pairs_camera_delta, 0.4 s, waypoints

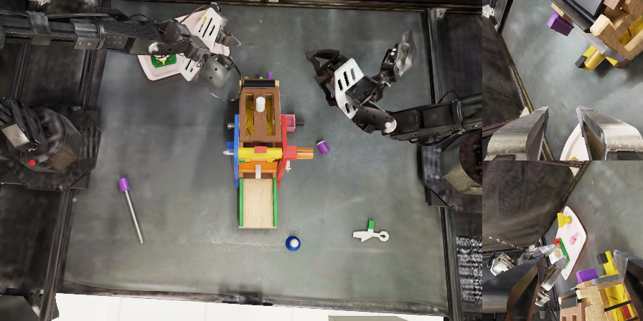R 153 -193 775, -48 -63 60, 39 46 80, 62. L -19 -245 846, 64 -8 77, -51 71 49, 33. Camera 863, 0 -25 -97

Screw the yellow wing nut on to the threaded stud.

R: position x=-1 y=-4 z=-3 rotation rx=+0.1 ry=-0.5 rz=+0.7 grip=+1 | L: position x=-1 y=-29 z=+12 rotation rx=+6.6 ry=-8.9 rz=+14.8 grip=+1
